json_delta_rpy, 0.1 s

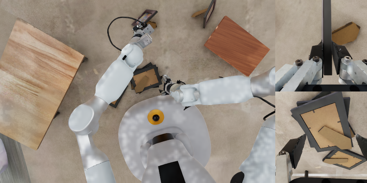R 270 -86 162, 13 29 -95, -94 33 -2, 77. L 628 -95 168, 52 -35 -78, -84 -39 -38, 13. Camera 467 -19 1162, -20 8 -98, -31 -95 -1

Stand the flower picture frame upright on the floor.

{"right": {"grip": 0.81}, "left": {"position": {"x": -0.2, "y": -0.4, "z": 0.3}, "grip": 0.00}}
